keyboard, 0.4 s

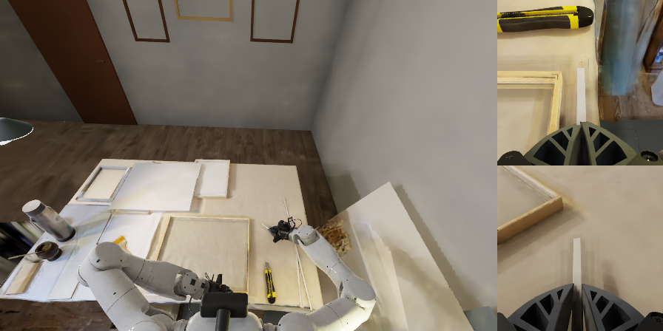R 167 1113 579, -64 60 48, 65 9 75, 6. L -35 1107 244, 75 66 -1, -1 0 -100, 6. Camera 1136, 2 71 71, 100 -3 0

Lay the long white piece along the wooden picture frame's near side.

R> f4 w1 x6 L> f6 s1 x6
